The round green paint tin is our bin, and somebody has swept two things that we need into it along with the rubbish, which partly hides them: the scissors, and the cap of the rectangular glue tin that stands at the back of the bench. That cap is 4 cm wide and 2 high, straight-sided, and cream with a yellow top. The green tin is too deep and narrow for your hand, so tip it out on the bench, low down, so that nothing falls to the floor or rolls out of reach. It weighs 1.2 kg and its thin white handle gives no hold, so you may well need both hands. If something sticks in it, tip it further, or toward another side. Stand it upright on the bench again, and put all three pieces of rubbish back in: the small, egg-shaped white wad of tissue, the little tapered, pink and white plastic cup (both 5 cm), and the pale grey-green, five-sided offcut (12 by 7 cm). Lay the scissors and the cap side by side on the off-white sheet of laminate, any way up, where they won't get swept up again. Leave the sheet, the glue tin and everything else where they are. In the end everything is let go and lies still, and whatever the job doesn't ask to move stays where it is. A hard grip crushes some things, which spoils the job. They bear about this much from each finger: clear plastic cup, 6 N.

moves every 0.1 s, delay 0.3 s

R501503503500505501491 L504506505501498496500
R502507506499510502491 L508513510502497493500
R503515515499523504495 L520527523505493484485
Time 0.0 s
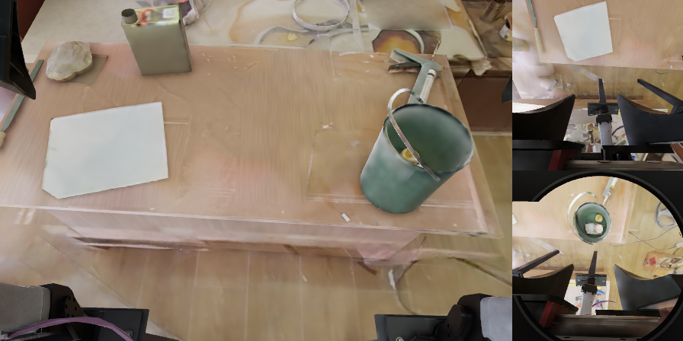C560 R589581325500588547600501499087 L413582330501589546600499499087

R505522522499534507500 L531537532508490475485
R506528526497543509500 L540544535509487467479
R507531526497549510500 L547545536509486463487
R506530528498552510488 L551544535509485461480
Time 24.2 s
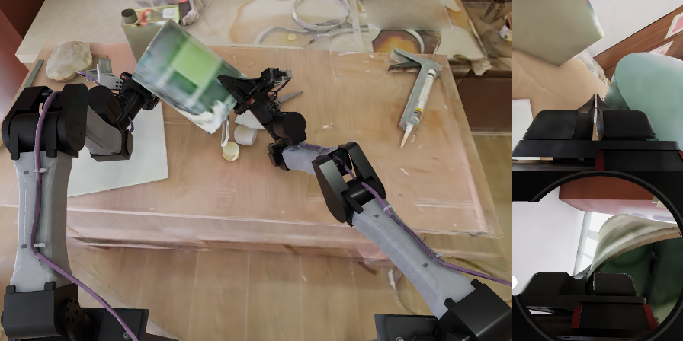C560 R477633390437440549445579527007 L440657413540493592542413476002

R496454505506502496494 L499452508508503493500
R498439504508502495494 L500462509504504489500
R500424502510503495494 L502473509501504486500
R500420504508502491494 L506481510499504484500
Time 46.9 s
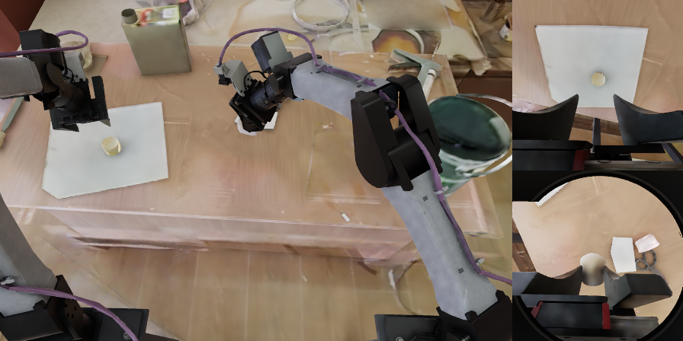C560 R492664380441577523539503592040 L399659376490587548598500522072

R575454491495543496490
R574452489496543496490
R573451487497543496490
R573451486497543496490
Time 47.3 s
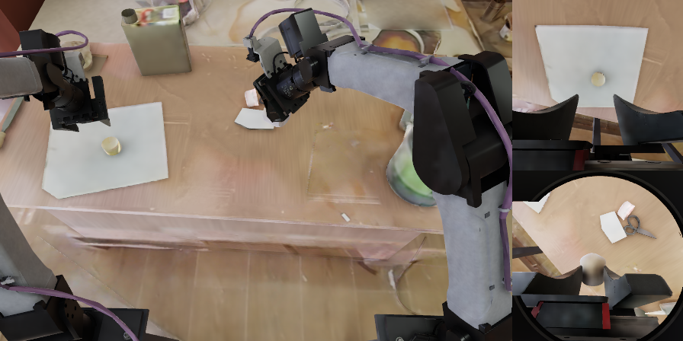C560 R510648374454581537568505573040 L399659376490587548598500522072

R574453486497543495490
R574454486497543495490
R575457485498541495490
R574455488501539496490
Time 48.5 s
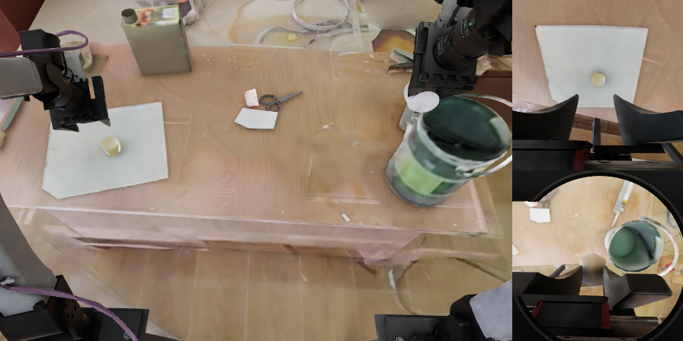C560 R576613354506587548599501486040 L399659376490587548598500522072

R509548490498496499490
R506552489497498499490
R507552489
R508553490497501498490
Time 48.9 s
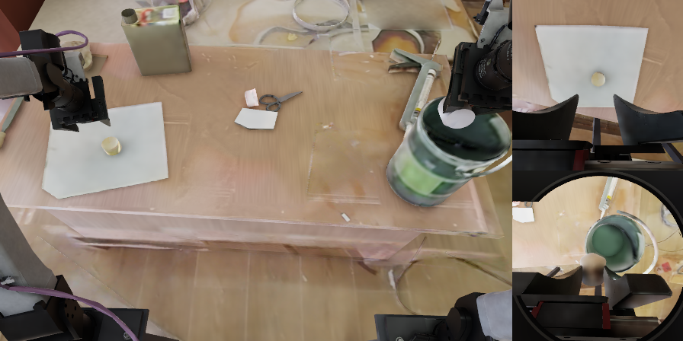C560 R589620350507587549599501486040 L399659376490587548598500522072

R508552490497501499490
R508555487494501499490
R500500500500500500490
R500500500500500500490
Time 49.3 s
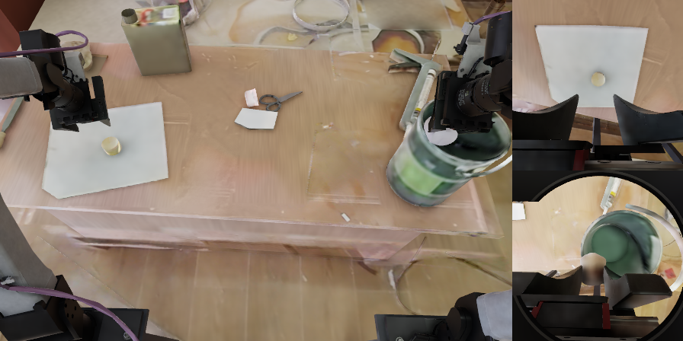C560 R589633351506584554599501488040 L399659376490587548598500522072

R502501497
R504501500
R504502500
R504497500
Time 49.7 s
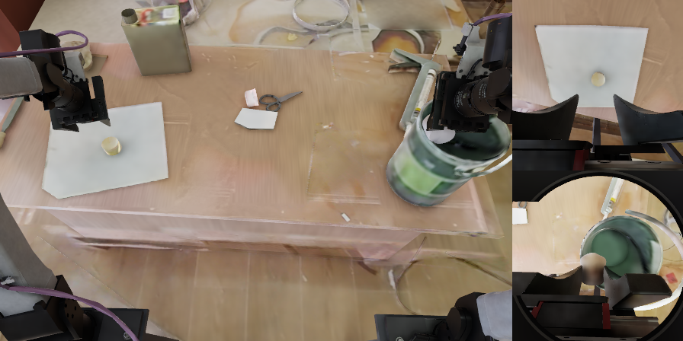C560 R589634353505582556599501489040 L399659376490587548598500522072

R505493500
R510484501499502499490
R514476504499503499490
R528480510498507499490
R543489515495511498490
R546507513493512498490
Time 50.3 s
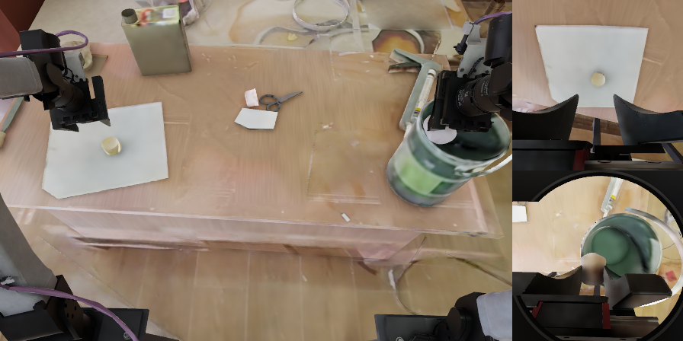C560 R589632352505584554599501489040 L399659376490587548598500522072

R541517510493510497490
R527529504495507497490
R519536502498504497490
R513541498498503497490
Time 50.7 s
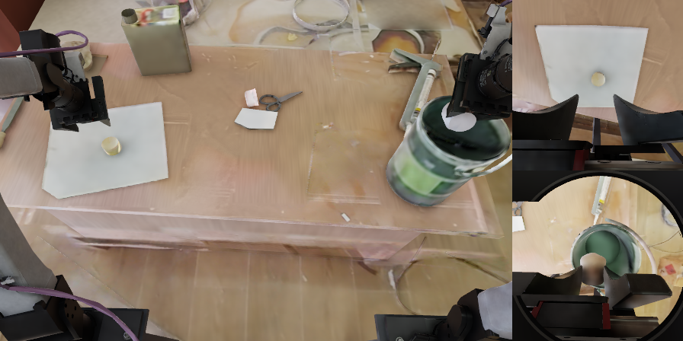C560 R598630356508587549598502480040 L399659376490587548598500522072

R511548488494503498490
R510542487494503498490
R510531488495503498490
R511519489496503498490
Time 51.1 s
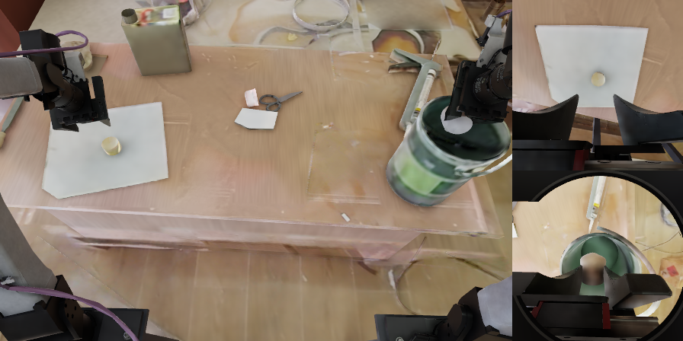C560 R602638359510586551598501478040 L399659376490587548598500522072

R511513490496503498490
R511512490496503498517
R511512491496503498517
R511512491496503498512
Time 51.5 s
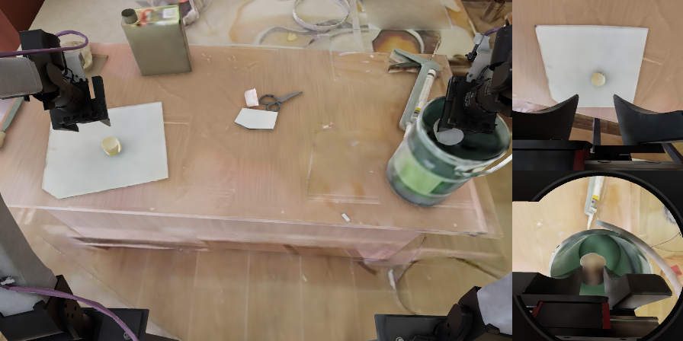C560 R601645359510586549597501478040 L399659376490587548598500522072

R511512490496503498500
R509509492497502498500
R505505495
R502502498
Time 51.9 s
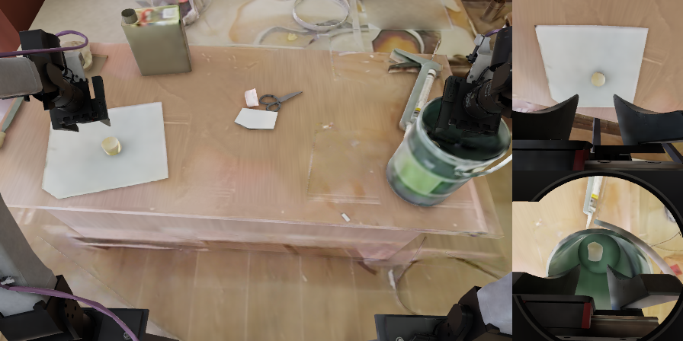C560 R602646358510587548597501477055 L399659376490587548598500522072

hold
hold
hold
hold
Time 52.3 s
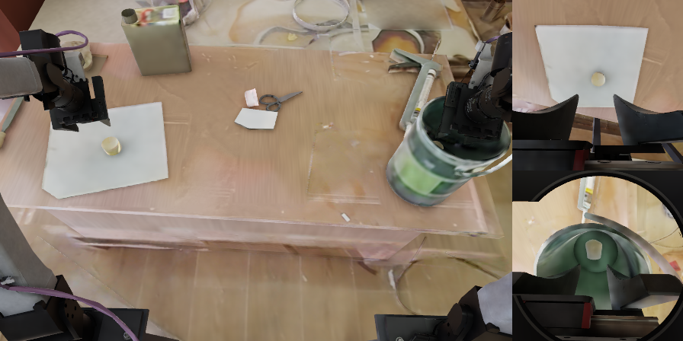C560 R604648356512588546597499475055 L399659376490587548598500522072

hold
R500490501500500500505
R500481501500500500505
R500455502
R501428511505500499500
R488421526512498498500
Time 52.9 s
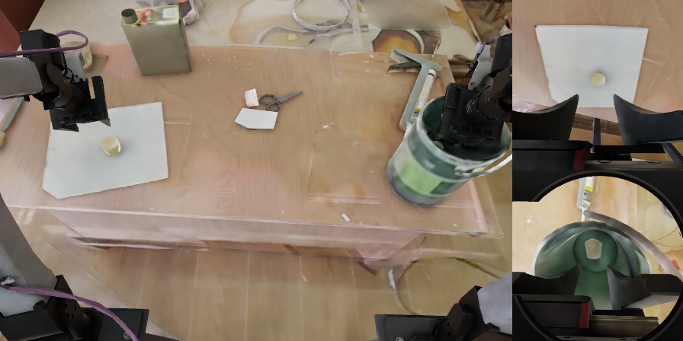C560 R604648355512589544597499475058 L399659376490587548598500522072

R474426535516497497500
R450450540517495498500
R431470542516494500500
R424484544516494501500
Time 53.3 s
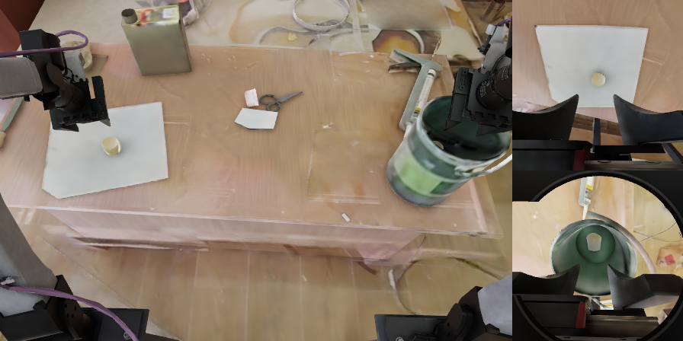C560 R603635355512590542597498476060 L399659376490587548598500522072

R426492544516495501500
R429505543515496501500
R430513540514495501500
R430519538514495501500
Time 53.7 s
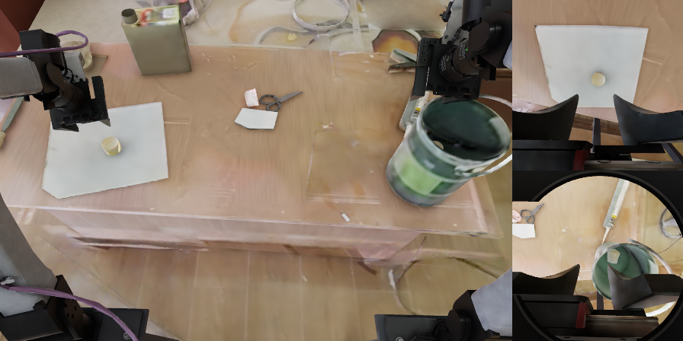C560 R583629369509581558599499487060 L399659376490587548598500522072

R431525535513494501500
R431529533513494500500
R431530532512494500500
R430527534513493500500
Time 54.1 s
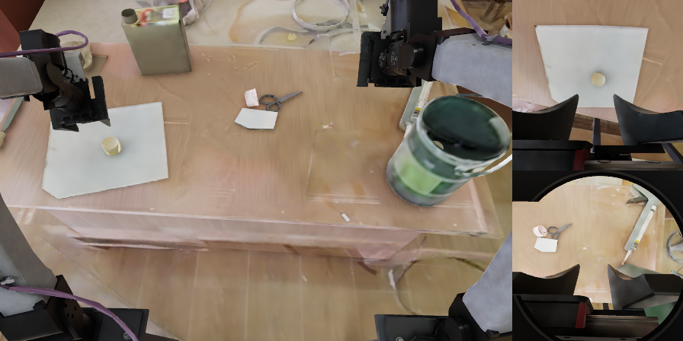C560 R560634385503569573600500496060 L399659376490587548598500522072

R429521538515493500500
R428515540516492500500
R427515540516492499500
R426517539516491499500
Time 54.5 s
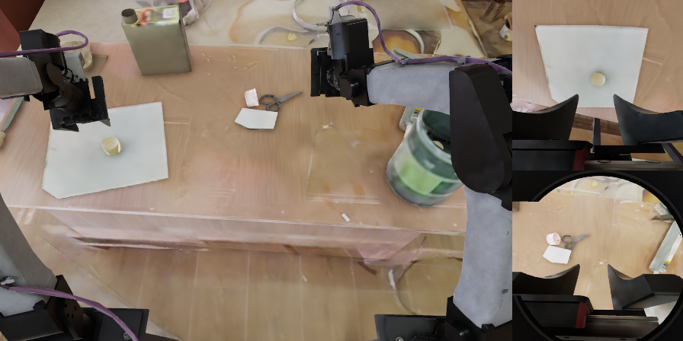C560 R538648397496558581600499506060 L399659376490587548598500522072

R426518538516491499500
R432517533515491499500
R437513530514491499500
R452505522511493499500
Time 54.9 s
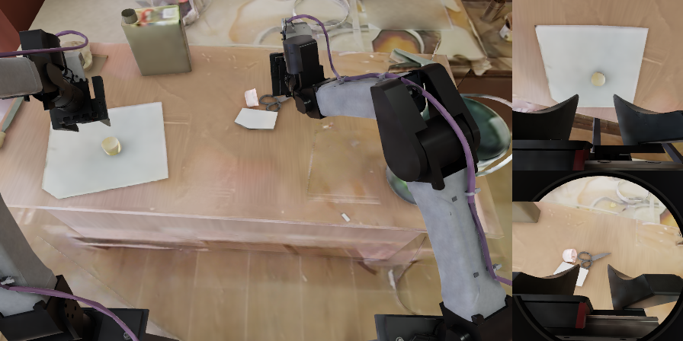C560 R516658411488543589599497515060 L399659376490587548598500522072

R463497515509495500500
R476491508506497500500
R483487504505498501500
R486488500503499501500
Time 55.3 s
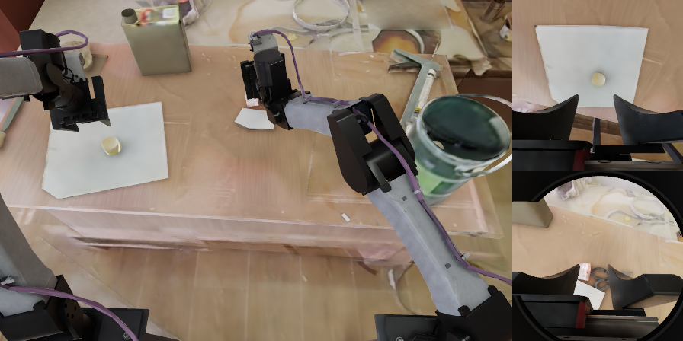C560 R500667421481533593597493522060 L399659376490587548598500522072

R487490499
R487490499
R486490499
R488492498
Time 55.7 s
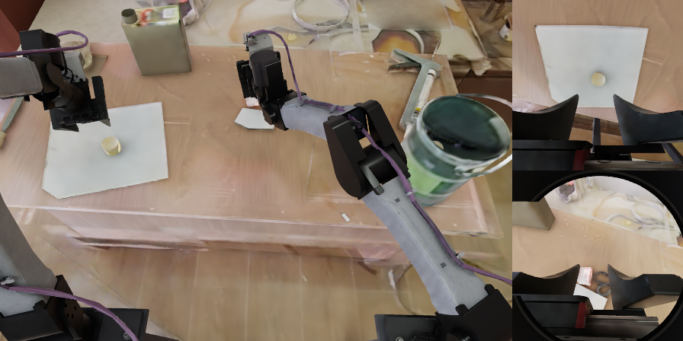C560 R499666423481531593597491523060 L399659376490587548598500522072

R492497498
R497502499
R501502501
R502501501
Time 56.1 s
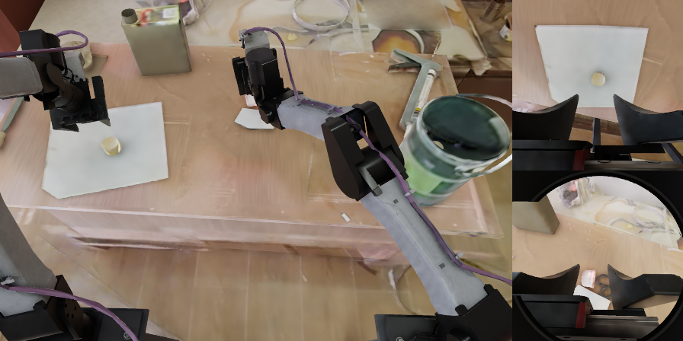C560 R495663423479528594597492524060 L399659376490587548598500522072

R502500501
R502500501
hold
R502507499
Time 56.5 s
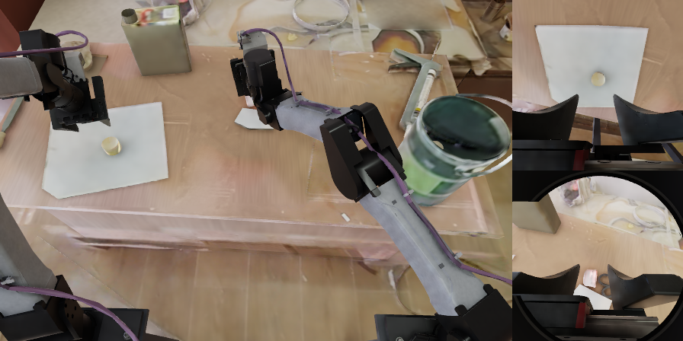C560 R495664422479528594597492524060 L399659376490587548598500522072

R501514497500501500500
R502533493500504500500
R504552488499506499500
R503556488497504499500
R500549489497502499500
R498526495
R501524496
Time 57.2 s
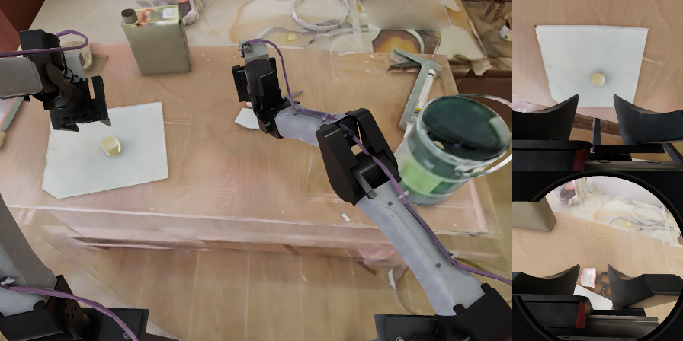C560 R496672422483527595598491520060 L399659376490587548598500522072

R502523497497501499500
R500516500
R498501503500501501495
R497492504501501502495
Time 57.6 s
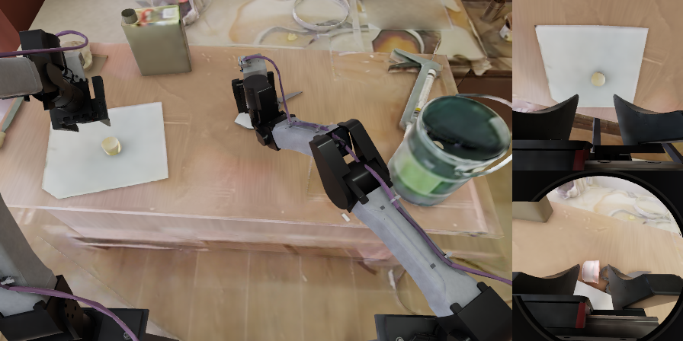C560 R495680420484527595598491520060 L399659376490587548598500522072

R498493502501500502495
R499497501500500502495
R499499500500500501495
R499499500500500501495
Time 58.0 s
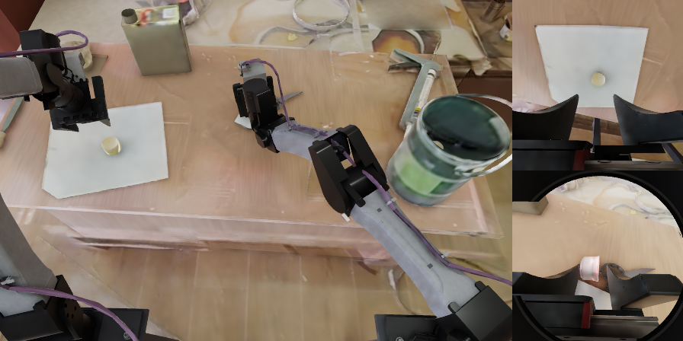C560 R495683420484529594598490519055 L399659376490587548598500522072

R499499500500500501495
R499499500500500501495
R499499500500500501495
hold
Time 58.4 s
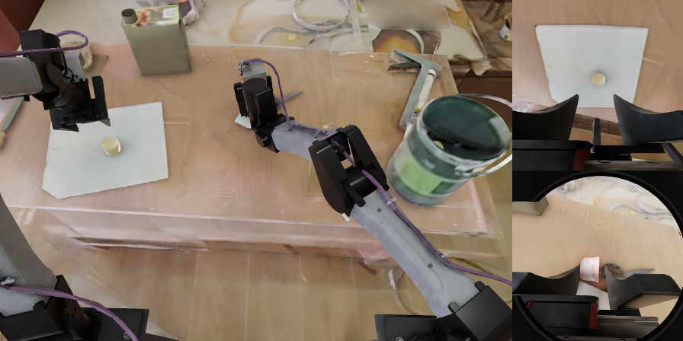C560 R495683420484529594598491519049 L399659376490587548598500522072

hold
hold
hold
hold
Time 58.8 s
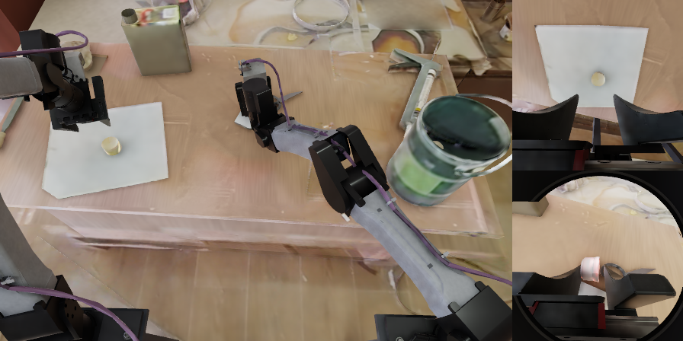C560 R495683420484529594598491519044 L399659376490587548598500522072

R499499500500500500495
R499499500500500500495
R499499500500500500495
R500499500500500500495
R499499500500500500495
R499499500500500500495
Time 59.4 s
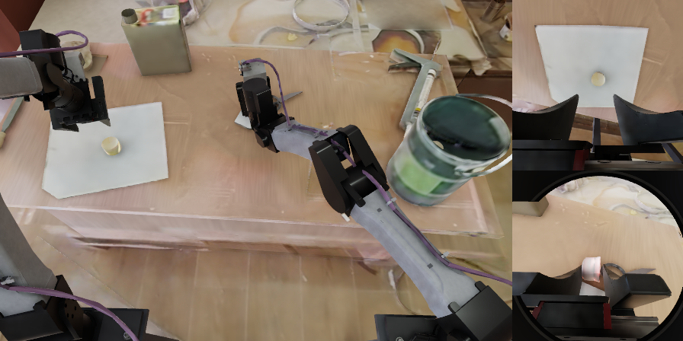C560 R495683420484529594598491519039 L399659376490587548598500522072

R499499500500500500495
hold
hold
hold
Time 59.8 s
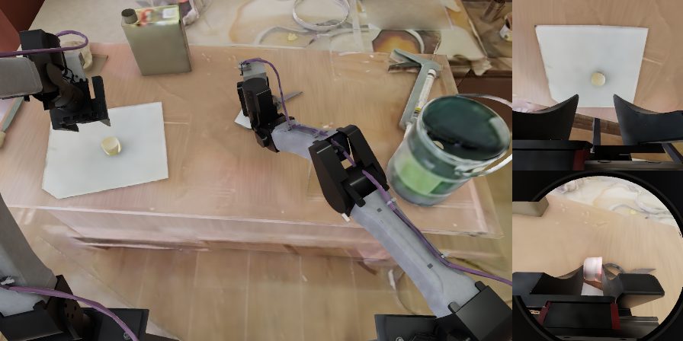C560 R495683421484529594598491519033 L399659376490587548598500522072

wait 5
R500491500
R501482500
R504459498
R507436497499501500500
R522421491496504502500
R537413487494507504500
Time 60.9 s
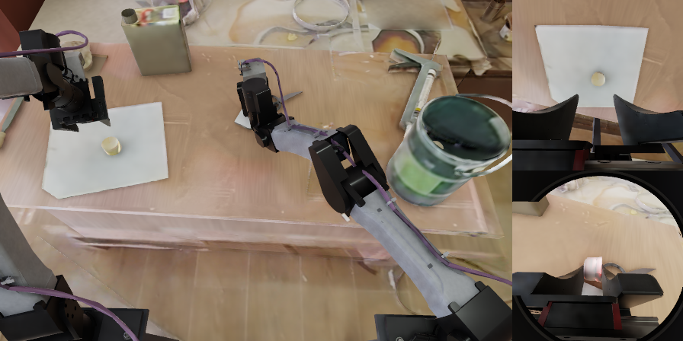C560 R495683420485530594598491519032 L399659376490587548598500522072

R551419479491509505500
R566431477489512505500
R576444474486513505500
R576449472485513505500
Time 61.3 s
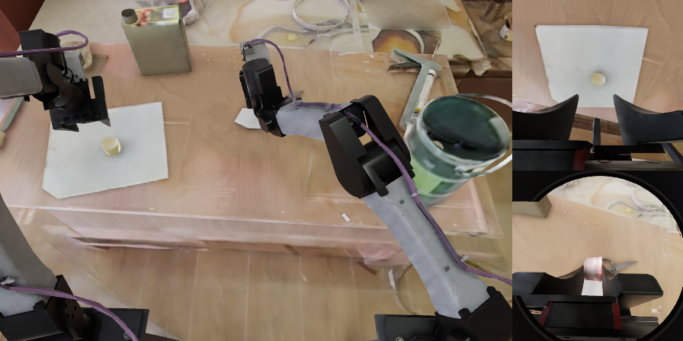C560 R500666413487540591598491518032 L399659376490587548598500522072

R572449470486513506500
R567445469487512506500
R565445468487511506500
R565447468487511506500
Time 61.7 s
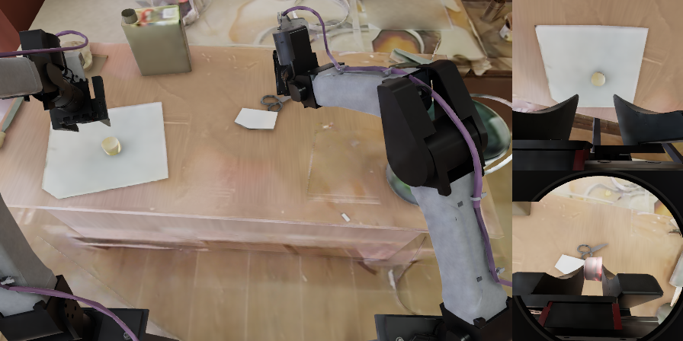C560 R522651402499557582600493506032 L399659376490587548598500522072

R566449467487511506500
R566450468488511506500
R563445472490511507500
R562439474492511507500
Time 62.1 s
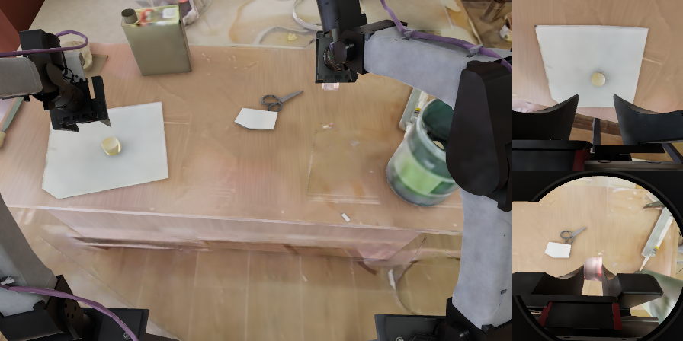C560 R543637390508573568600495494032 L399659376490587548598500522072

R563442474495509506500
R564448473497507505500
R566462468499504504500
R568472466501500503500
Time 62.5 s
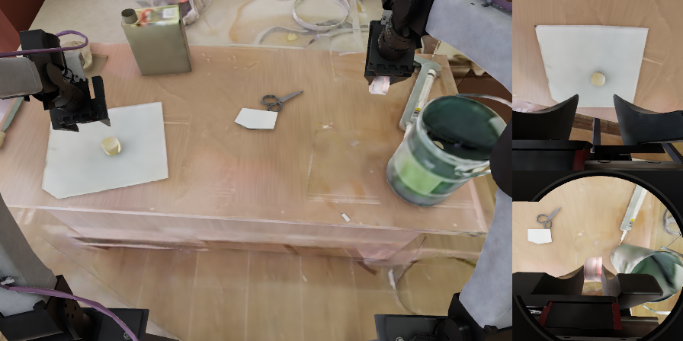C560 R565625376514586549598495481032 L399659376490587548598500522072

R569483460501497502500
R569494456500496501500
R550513465500494500500
R531528475500493500500
